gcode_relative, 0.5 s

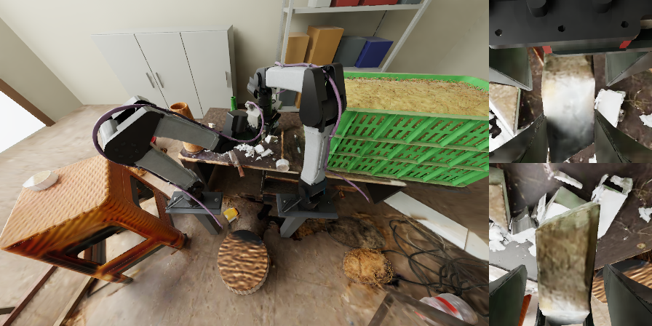R 311 -53 125, 16 -12 -98, -57 -82 1, 57. L 278 -30 123, 75 -58 -32, -61 -79 0, 30. Camera -248 -1 547, 65 5 -76, 4 -100 -3

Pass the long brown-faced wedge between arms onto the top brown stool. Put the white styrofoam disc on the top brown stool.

T1 G91 G1 X43.2 Y-32.0 Z10.5 A-1.2 B0.3 C7.2 S57.3
T2 G91 G1 X-34.3 Y35.9 Z16.0 A4.6 B6.1 C1.2 S25.8
